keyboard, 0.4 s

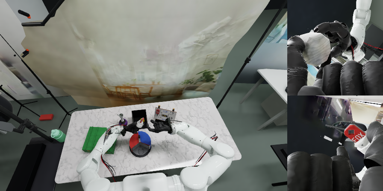R 20 903 469, -83 5 56, 49 56 67, 50, tips -7 -106 205, -5 -171 204, -9 -122 125, 3 -126 100, 12 -120 79. L -61 942 459, 49 -86 -16, 87 49 7, 44, tips -30 112 221, -23 165 202, -22 124 120, -8 125 110, 5 126 101. Camera 1296, -2 78 62, 100 3 0

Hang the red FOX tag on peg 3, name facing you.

R> a10 r5 s2 x1 L> a2 r1 w2 k1 x14
